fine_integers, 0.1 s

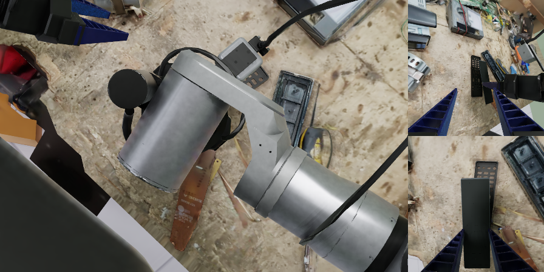R 310 52 69, 30 15 -94, -14 -97 -20, 41. L 310 182 171, 54 -60 -59, -24 -78 57, 61. Camera 168 -79 867, 14 11 -98, 62 -78 0
30984,5210,6921,-29172,2579,-4279,4148,31036,18195,17088,23352,-534,8095,6146

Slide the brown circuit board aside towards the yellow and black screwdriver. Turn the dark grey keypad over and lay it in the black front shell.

30747,5627,6106,-29930,2993,-4480,3672,31036,18195,17088,23352,-530,8093,6188
